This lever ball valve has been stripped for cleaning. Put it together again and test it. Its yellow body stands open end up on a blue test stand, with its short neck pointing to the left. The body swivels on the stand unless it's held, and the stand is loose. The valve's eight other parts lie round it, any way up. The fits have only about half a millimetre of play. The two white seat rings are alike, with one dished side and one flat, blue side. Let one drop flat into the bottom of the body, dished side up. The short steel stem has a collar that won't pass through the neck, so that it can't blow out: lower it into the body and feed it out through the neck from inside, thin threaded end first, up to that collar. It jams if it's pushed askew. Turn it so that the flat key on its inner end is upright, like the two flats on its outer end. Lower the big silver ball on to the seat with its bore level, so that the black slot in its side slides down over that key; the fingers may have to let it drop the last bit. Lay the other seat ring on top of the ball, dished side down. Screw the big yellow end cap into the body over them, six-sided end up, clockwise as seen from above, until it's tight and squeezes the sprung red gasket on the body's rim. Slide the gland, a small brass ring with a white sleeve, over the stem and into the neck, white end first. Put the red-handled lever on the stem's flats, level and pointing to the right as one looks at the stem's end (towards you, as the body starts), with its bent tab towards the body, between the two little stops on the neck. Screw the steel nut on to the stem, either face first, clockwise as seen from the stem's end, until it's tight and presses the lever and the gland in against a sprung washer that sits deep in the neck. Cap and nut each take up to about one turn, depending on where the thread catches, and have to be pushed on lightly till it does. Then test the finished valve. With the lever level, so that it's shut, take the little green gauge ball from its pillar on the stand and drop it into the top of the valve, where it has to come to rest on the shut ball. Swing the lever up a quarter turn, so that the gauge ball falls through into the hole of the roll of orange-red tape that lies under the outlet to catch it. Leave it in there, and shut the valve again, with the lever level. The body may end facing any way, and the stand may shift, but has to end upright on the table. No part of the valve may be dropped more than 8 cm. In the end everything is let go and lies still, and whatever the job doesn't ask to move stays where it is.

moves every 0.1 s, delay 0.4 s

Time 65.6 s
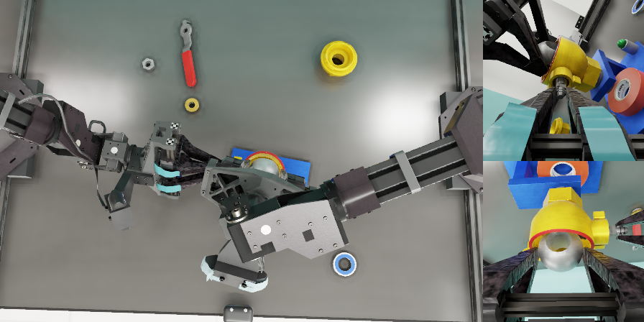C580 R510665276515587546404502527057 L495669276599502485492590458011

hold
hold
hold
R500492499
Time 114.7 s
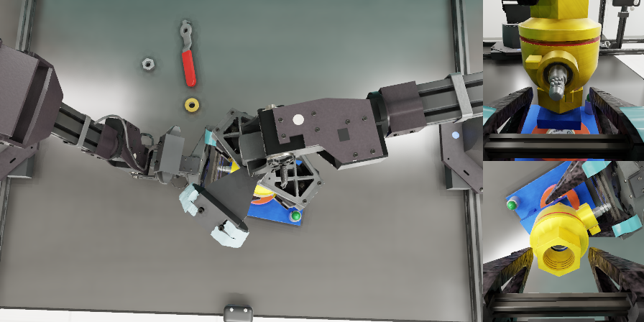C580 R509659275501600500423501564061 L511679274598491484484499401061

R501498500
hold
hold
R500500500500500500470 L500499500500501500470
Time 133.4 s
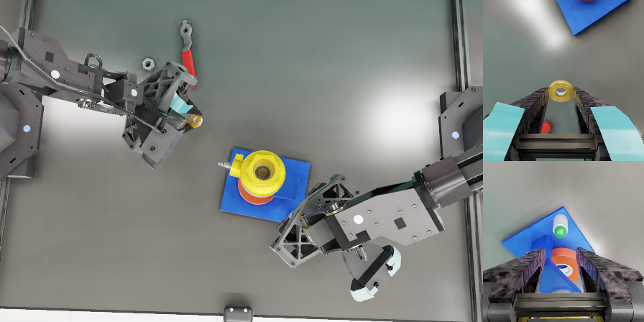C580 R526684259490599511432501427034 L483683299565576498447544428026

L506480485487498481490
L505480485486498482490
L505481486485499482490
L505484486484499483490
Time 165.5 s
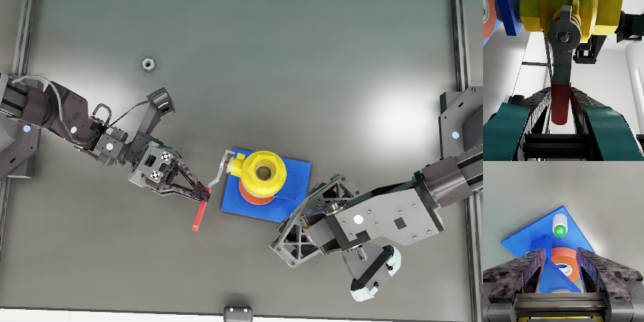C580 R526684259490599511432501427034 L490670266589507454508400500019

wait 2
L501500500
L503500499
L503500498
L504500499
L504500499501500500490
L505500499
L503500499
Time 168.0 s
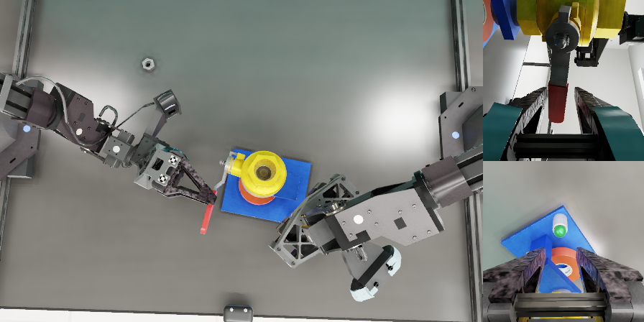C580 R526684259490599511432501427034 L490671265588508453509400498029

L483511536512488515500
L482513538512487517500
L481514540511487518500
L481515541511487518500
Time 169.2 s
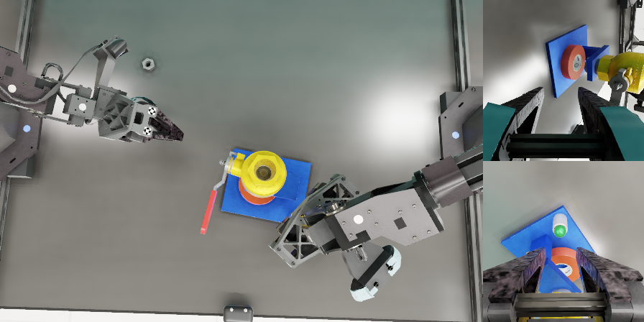C580 R526684259490599511432501427034 L473680297580560492557421480047

L486510533499487520500
L487510532498487521500
L486512531496487522500
L486512531495487521500
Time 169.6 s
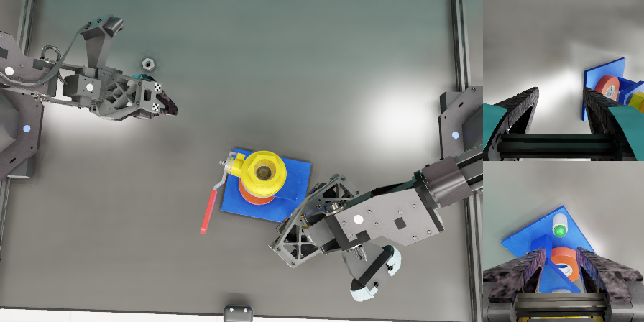C580 R526684259490599511432501427034 L468685309563577505577438487048

L486512530494487521500
L487511529494488521500
L491507519495492514500
L492506516495492512500
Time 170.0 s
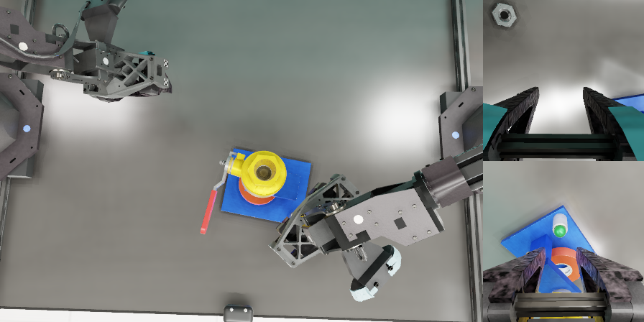C580 R526684259490599511432501427034 L463688319541590511591458500048

L493506516495492512500
L492507517494492512500
L494505512496494508500
L494504510496495507500
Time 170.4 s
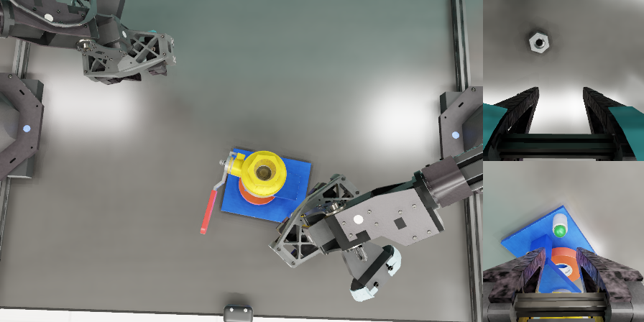C580 R526684259490599511432501427034 L460690326522597509597477512048

L495504509496496507500
L495504510496495507500
L494504511497495507500
L495503510497495506500
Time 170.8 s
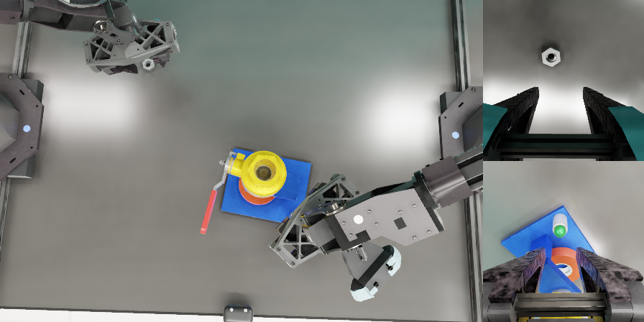C580 R526684259490599511432501427034 L458692330511599505598488518048

L495503510497495506500
L496503508497496505500
L497502505498497503500
L498501503
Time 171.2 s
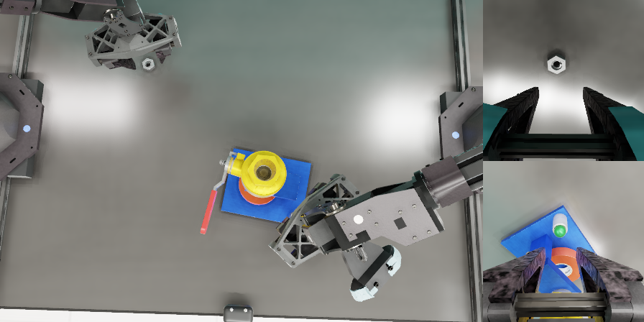C580 R526684259490599511432501427034 L457693333504600501597496523048

L499501502
L498501502
L498501502
L499500502
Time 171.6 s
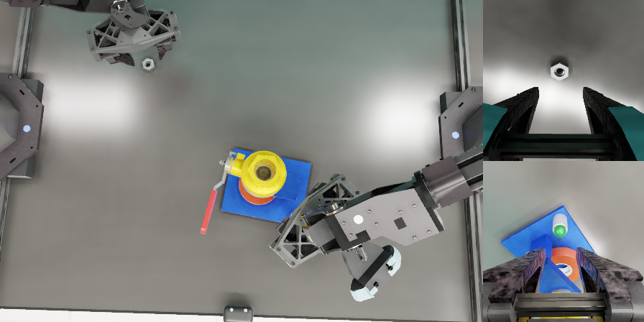C580 R526684259490599511432501427034 L456693334500600499597500525048

hold
hold
hold
hold
L499508499500501500500
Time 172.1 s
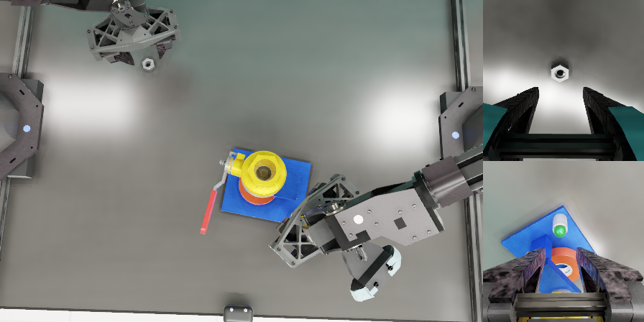C580 R526684259490599511432501427034 L456693335500600499597500526048

L499514499
L498513500
L495514498
L494514498499502501500
L494514497
L495510498
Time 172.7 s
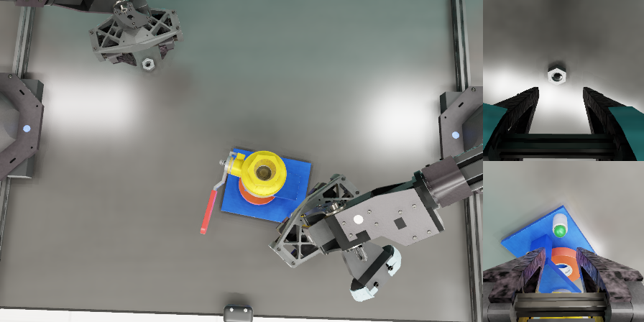C580 R526684259490599511432501427034 L457696335501600499597499526048

L495510497
L495511498
L494512497
L495510498
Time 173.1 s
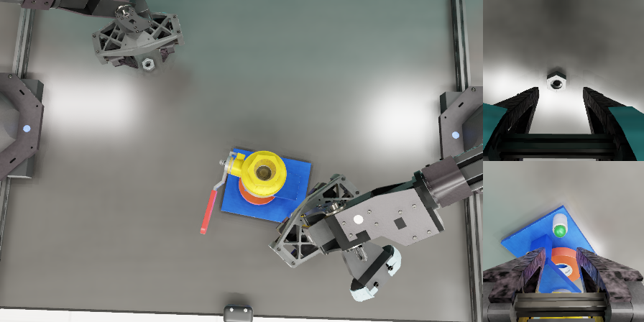C580 R526684259490599511432501427034 L457699336501600499597499525048

L495507498
L495505497
L494504497
L494503497
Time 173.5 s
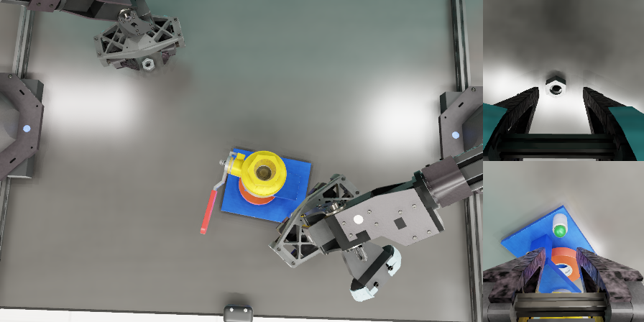C580 R526684259490599511432501427034 L457702336501600499597499525048

L495503497
L495503497
L496502497
L498502498
L499501500
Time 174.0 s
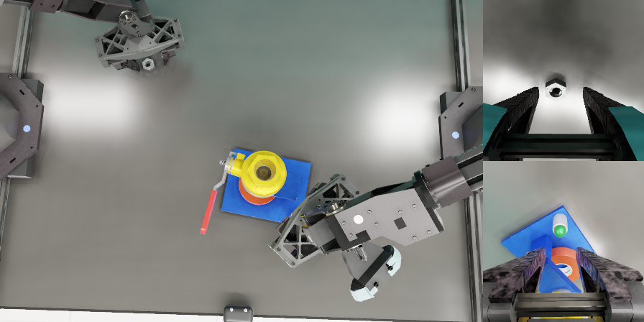C580 R526684259490599511432501427034 L457702335501600499597500525048

hold
hold
hold
hold
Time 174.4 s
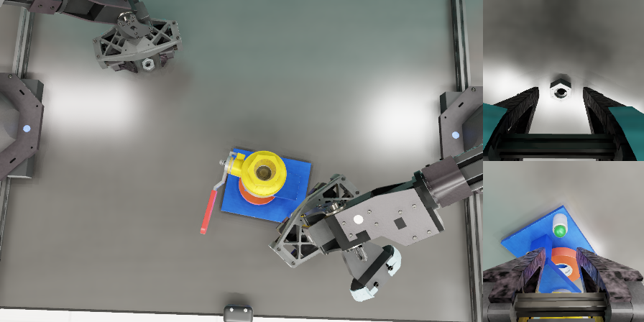C580 R526684259490599511432501427034 L456703335500600499597500524048

L500499500500500500462
L500499500500500500462
L500500500500500501475
L500500500500500500489
L501499501501500500489
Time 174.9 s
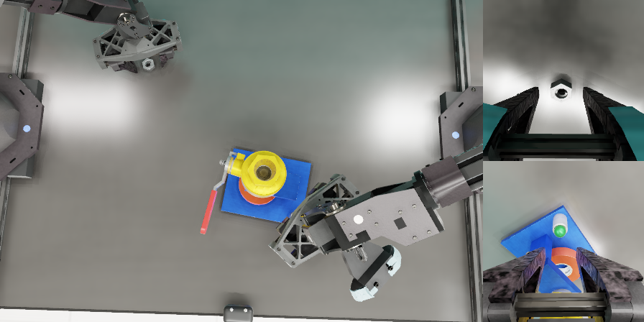C580 R526684259490599511432501427034 L455703335500600499597500524035

L501499500501500500489
L501487500
L501475500
L507474493504500492490
L516477488508500483490
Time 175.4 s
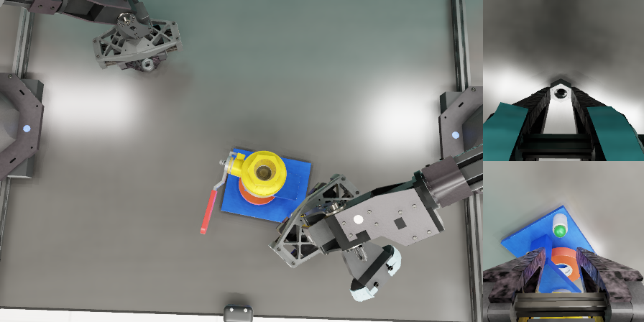C580 R526684259490599511432501427034 L455703335500600499597501524022

L519482481510500478490
L519485478509501477490
L518485477507501477490
L518485477506501477490
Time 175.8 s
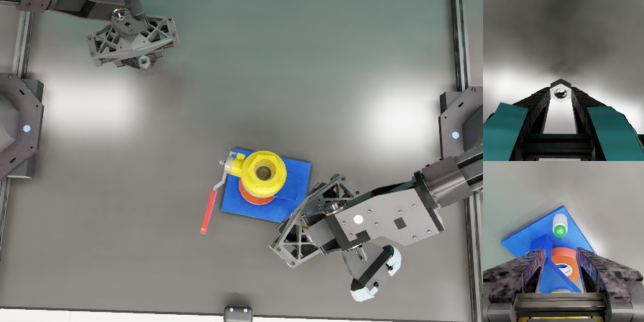C580 R526684259490599511432501427034 L456697334505600502597494525022

L518485476504501476490
L518485475502501476490
L518485475500501476490
L519484474498502476490
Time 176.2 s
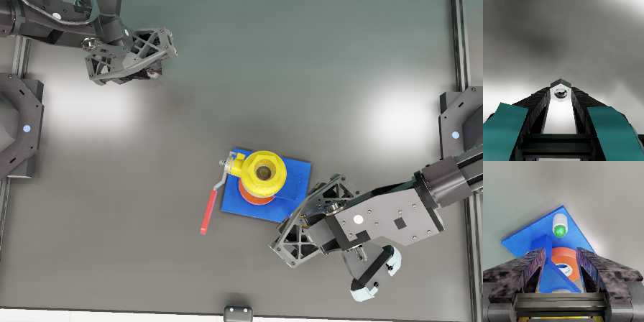C580 R526684259490599511432501427034 L461693326531594511591467525022

L519484473496502476490
L519484472494502476490
L518484472492502477490
L518483471492503477490
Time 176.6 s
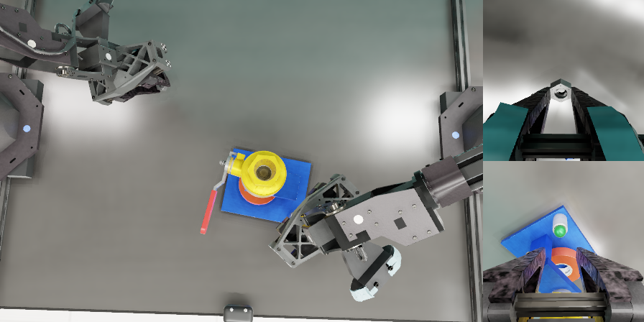C580 R526684259490599511432501427034 L467689318556582511579443525022

L518485471490504479490
L517487471488503480490
L517488472487504482490
L516487471487505482490
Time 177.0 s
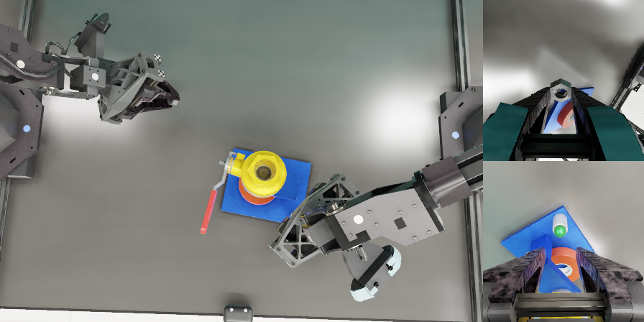C580 R526684259490599511432501427034 L473684309576565504560427531022

L516487471485505483490
L515488471484505484490
L514488472484506484490
L515486473484506484490
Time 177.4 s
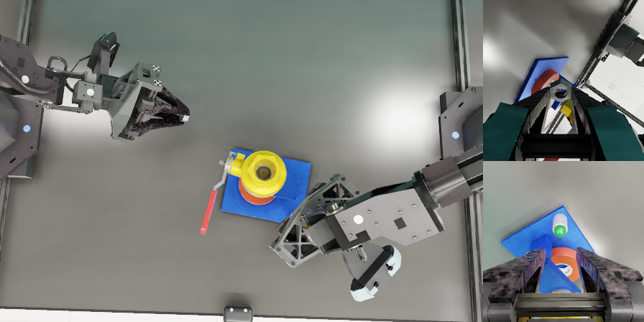C580 R526684259490599511432501427034 L479679300589546493544421542022

L511489481489505489490
L511489483490504490490
L511489484490504490490
L511489483490505490490
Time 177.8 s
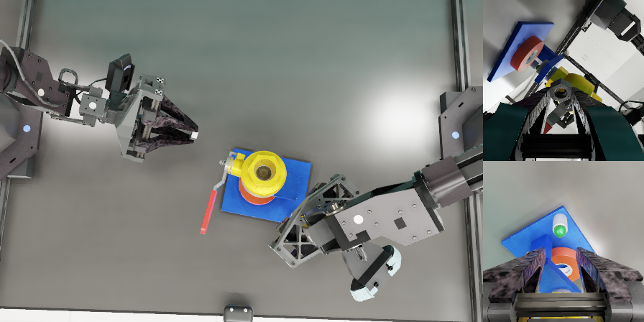C580 R526684259490599511432501427034 L483676292594527481533424556022

L508491488493504493490
L507492490494503494490
L507492490494503494490
L507492489494503494490
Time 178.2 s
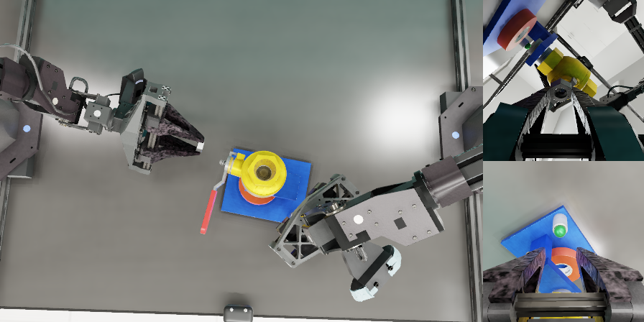C580 R526684259490599511432501427034 L486674287596515475528429564022

L506492489494503494490
L506492489494503494490
L506492490494503494490
L505493492496503495490
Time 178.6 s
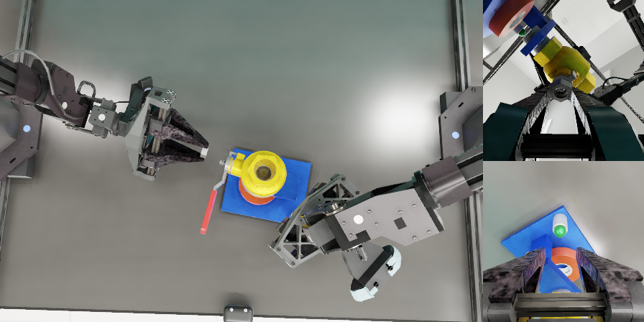C580 R526684259490599511432501427034 L488672284595509471527432568022

L503494495497502496490
L503495496499501497490
L502496498
L502495498
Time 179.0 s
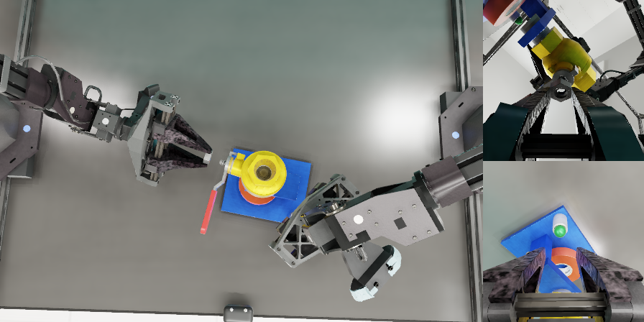C580 R526684259490599511432501427034 L489671282595503469526435571022

L502495498
L502496498
L501498498
L501498499
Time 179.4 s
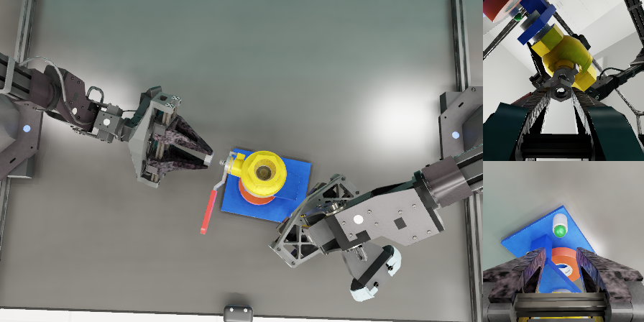C580 R526684259490599511432501427034 L489671281595502468526435572022

L500500499
hold
hold
hold
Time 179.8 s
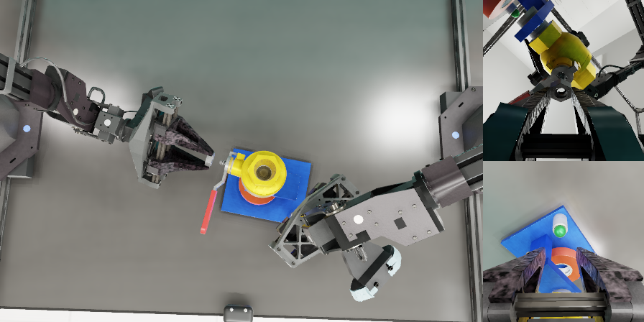C580 R526684259490599511432501427034 L490670281595500467525435572022

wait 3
L502500499499500499490
L504500498
L506500498499501498490
L506500498500501497490
L504500500
hold
hold
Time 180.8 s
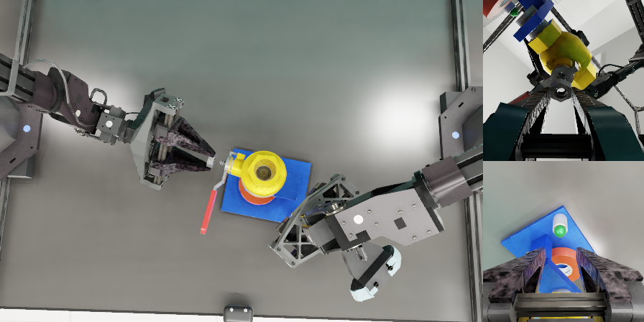C580 R526684259490599511432501427034 L491670280595499467524435572022

hold
hold
hold
L502500500
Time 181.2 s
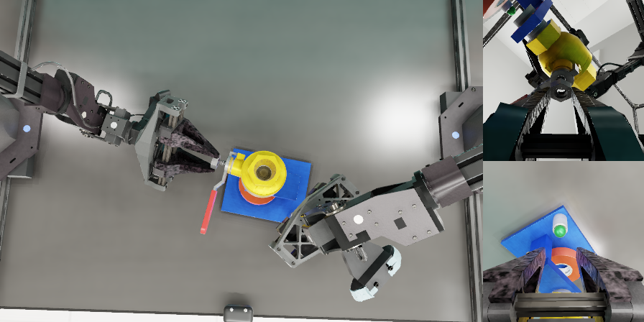C580 R526684259490599511432501427034 L492670280594497467523436573022

L503500500
L505500499
L505500500
L505501499
L505501500499501501490
L504501499
L503500500
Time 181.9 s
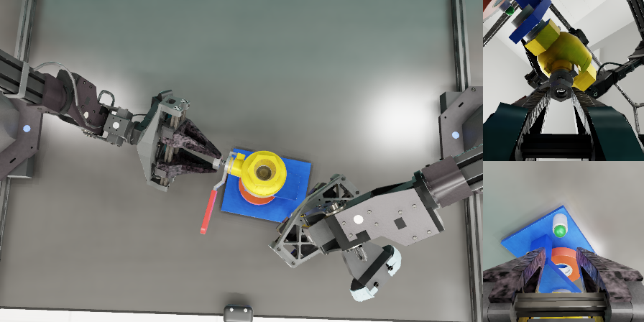C580 R526684259490599511432501427034 L493670280594497467523435572022

hold
hold
L501500501521499493490
L501500501542498486490
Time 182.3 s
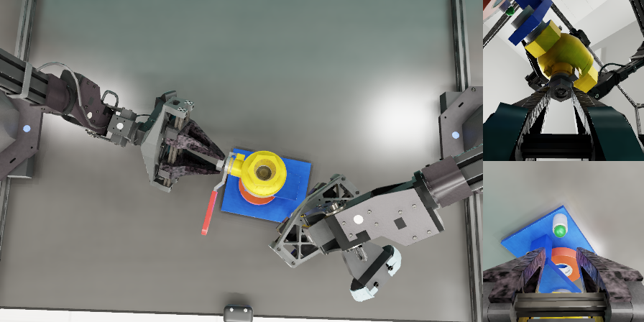C580 R526684259490599511432501427034 L494670279594497466524435572022

L502500500555497481490
L502499501557497480490
L502499500557497480490
L501500500557497481490
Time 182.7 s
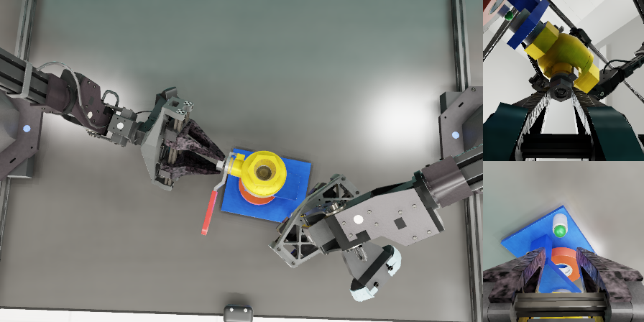C580 R526684259490599511432501427034 L495670279594497465517418554022

L502499500558497481490
L501499500558497480490
L502498500558497480490
L501498500557497481490
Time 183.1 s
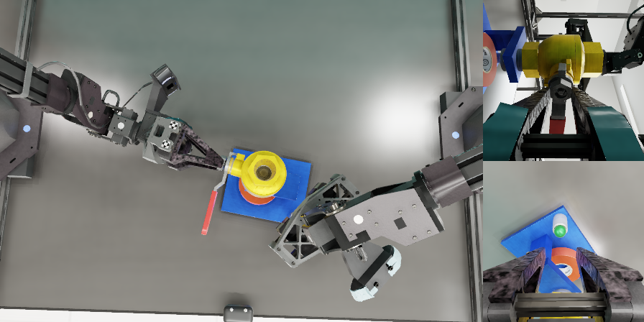C580 R526684259490599511432501427034 L495670279594497465491402484022

L501498500557497481490
L501498499557498480490
L501498498557498480490
L501498498557498480490
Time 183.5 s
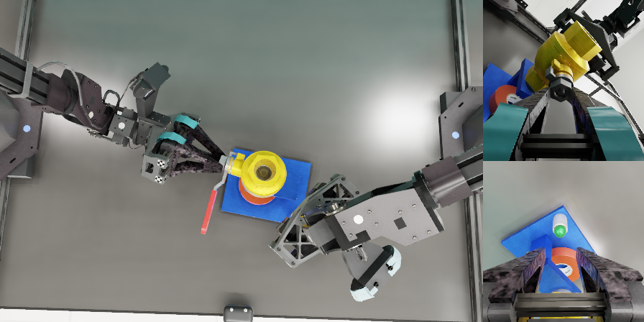C580 R526684259490599511432501427034 L495669279594497466470444423022

L501498498557497480490
L501498499557497481490
L501498498556498481490
L501498498556498481490
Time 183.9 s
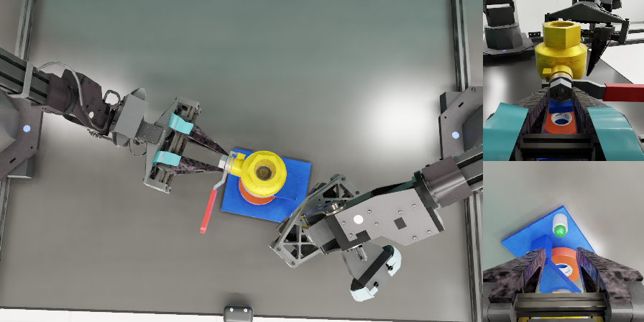C580 R526684259490599511432501427034 L495669279594497466467519408022

L501498498557498481490
L501498498556498481490
L501498498556498481490
L501499497556498481490
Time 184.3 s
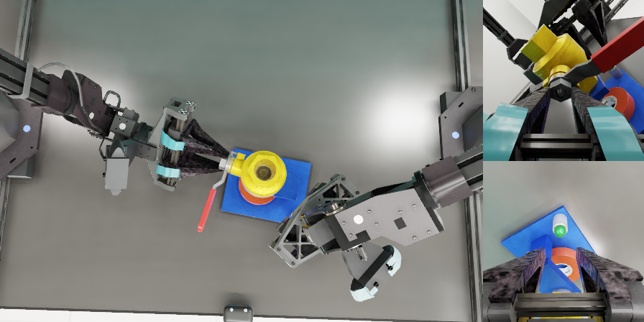C580 R526684259490599511432501427034 L495669279594498466483583447022

L501499497556498480490
L501499497556498481490
L501499497556498481490
L501500497556498481490
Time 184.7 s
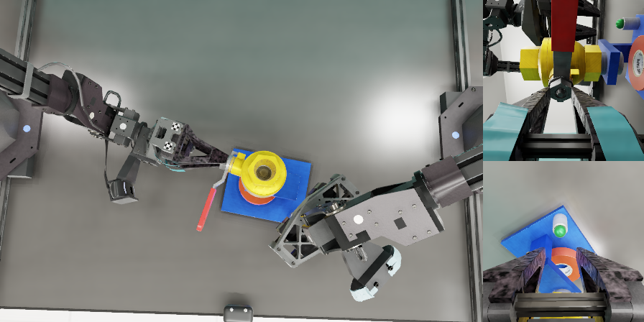C580 R526684259490599511432501427034 L496670279594498467509598519022

L501499497556498481490
L501500497557498481490
L501500497537499488490
L501500497516500495490
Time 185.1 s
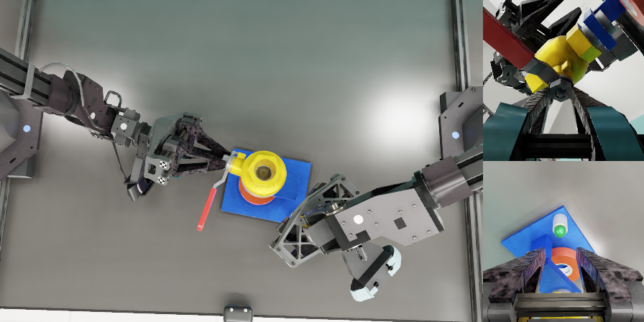C580 R526684259490599511432501427034 L496670279594497467529555578022

L501501497504501499490
L501501497
L501501498
L500500497
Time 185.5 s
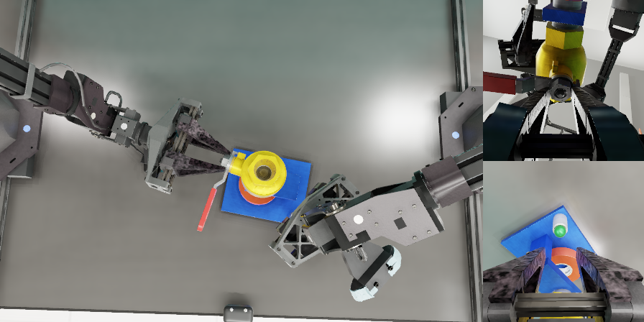C580 R526684259490599511432501427034 L496670279594497467533508594023

L500500497
L500500498
L500501498
L499501498
hold
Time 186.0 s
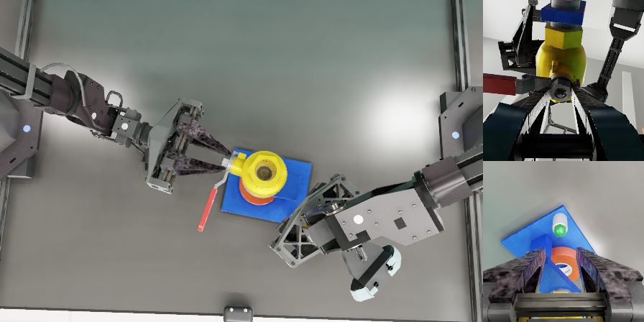C580 R526684259490599511432501427034 L496670279594497467533507594023

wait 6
L499501499500500500514
L499500499500500500511
L500500500499500501507
L501498503
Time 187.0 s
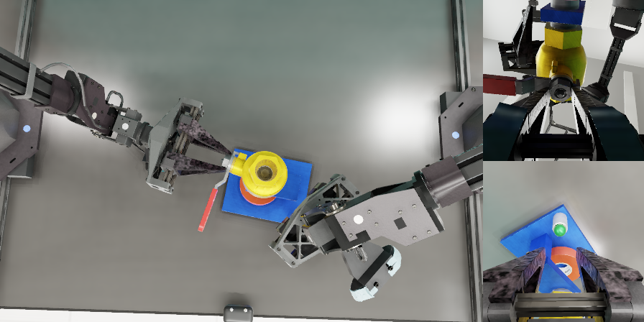C580 R526684259490599511432501427034 L496670279594497467534506594023

L501498503
L501497503
L495497505
L488497507
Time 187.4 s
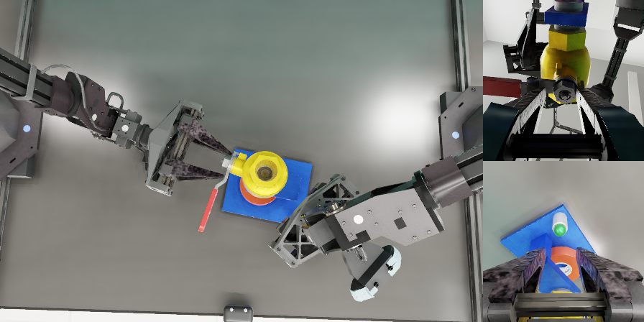C580 R526684259490599511432501427034 L496671278594498465535504594033

L483498509
L481497510
L485495505492498502500
L489493500485498505500
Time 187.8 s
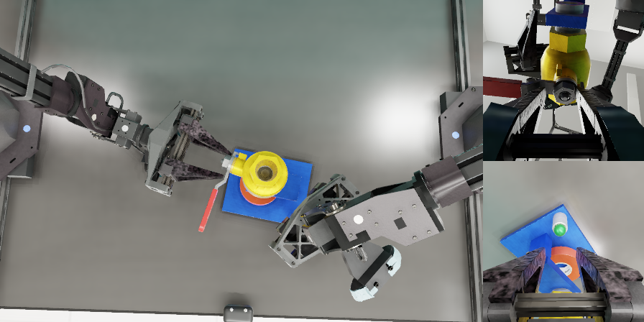C580 R526684259490599511432501427034 L495671278594498465535506593033

L491490494480499506500
L491491490479500507500
L491491491479500508500
L492492491479499508500
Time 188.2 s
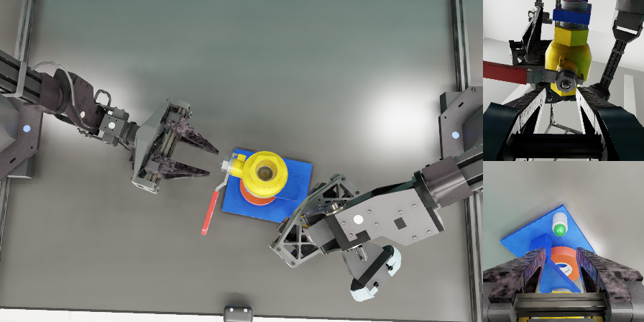C580 R526684259490599511432501427034 L490670279594498466534515593033

L492492491479499508500
L492493491479500508500
L492494492479500508511
L492495492479499508511
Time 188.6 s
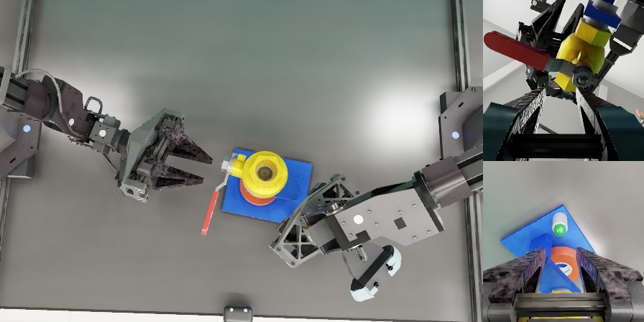C580 R526684259490599511432501427034 L488667274594498465532542585033

L492499491479499508506
L492504491479499508500
L492507492479499508500
L492510492479500508500
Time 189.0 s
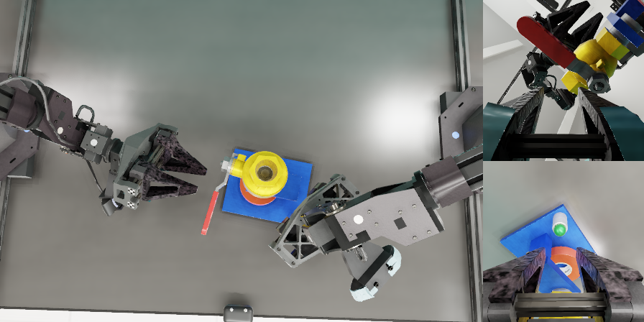C580 R526684259490599511432501427034 L485665269594498465527565570043

L492513492479500509500
L492515492479500510500
L493515492480500509500
L494514494483499508500
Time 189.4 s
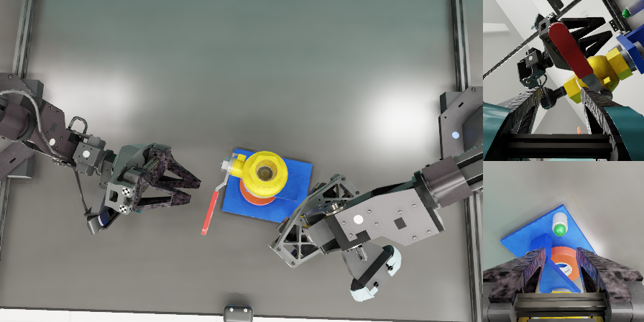C580 R526684259490599511432501427034 L483665265594498465521584550043

L495511496487499507500
L496508500492499505500
L497508500493499504500
L496509500491499505500
